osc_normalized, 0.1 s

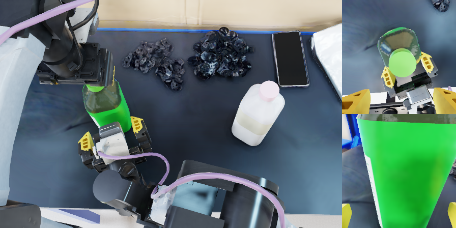R 255 163 78, 93 33 -17, 34 -94 3, 93. L 290 177 261, 15 -3 -99, -6 -100 2, 58. Camera 1 -2 815, 37 4 -93, 1 -100 -4

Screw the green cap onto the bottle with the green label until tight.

[-0.020, -0.008, 0.003, -0.004, -0.001, 0.002, -1.00, -0.016, 0.001, 0.017, 0.003, -0.013, 0.000, -0.24]
